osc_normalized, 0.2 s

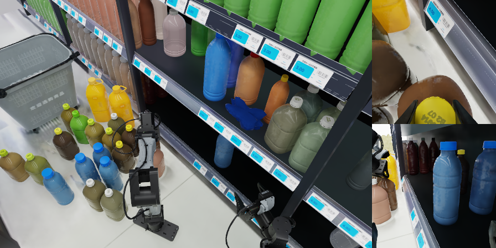R 174 -89 285, 67 74 5, 74 -67 1, 98. L 317 431 192, 55 42 -72, 61 -80 0, 30. Camera -344 -78 1197, 59 28 -75, 42 -91 0

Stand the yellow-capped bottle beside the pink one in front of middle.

[0.000, 0.000, 0.000, 0.000, 0.000, 0.000, -1.00, -0.001, -0.001, -0.005, 0.000, 0.000, 0.000, 1.00]
